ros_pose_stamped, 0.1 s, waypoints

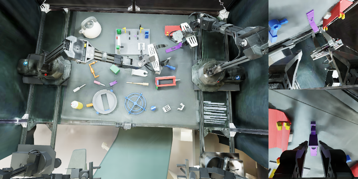R 192 -303 42, -9 24 -97, -92 -40 -1, 24. L 108 -214 100, 52 -75 -41, 83 34 44, 64. Camera -291 -28 1016, 18 0 -98, 4 -100 0
right_pose: {position: {x: 0.1918, y: -0.3033, z: 0.0423}, orientation: {x: -0.829, y: 0.544, z: 0.105, w: 0.074}}
right_gripper: {position: 0.0235}
left_pose: {position: {x: 0.1081, y: -0.2137, z: 0.1003}, orientation: {x: 0.562, y: 0.622, z: -0.127, w: 0.530}}
left_gripper: {position: 0.0638}

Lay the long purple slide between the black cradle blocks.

right_pose: {position: {x: 0.1916, y: -0.3039, z: 0.0422}, orientation: {x: -0.827, y: 0.547, z: 0.106, w: 0.071}}
right_gripper: {position: 0.0000}
left_pose: {position: {x: 0.1080, y: -0.2137, z: 0.0999}, orientation: {x: 0.562, y: 0.621, z: -0.130, w: 0.531}}
